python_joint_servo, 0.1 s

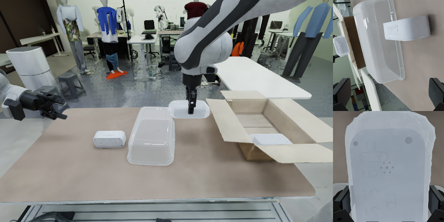R joints 16 5 12 -128 0 132 75, 465 -159 192, -4 1 -100, -100 5 4, 77. L joints 1 25 24 -121 -63 89 -152, 492 397 170, -2 -91 -40, 21 39 -90, 85. Camera -102 -39 556, 83 -3 -56, -4 -100 -1
right.servo_j([0.274, 0.095, 0.213, -2.236, 0.007, 2.298, 1.315])
right.gripper.move(0.077)
left.servo_j([0.015, 0.435, 0.414, -2.109, -1.100, 1.559, -2.656])
left.gripper.move(0.085)

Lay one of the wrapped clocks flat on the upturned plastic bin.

right.servo_j([0.372, 0.150, 0.272, -2.166, -0.052, 2.309, 1.546])
right.gripper.move(0.037)
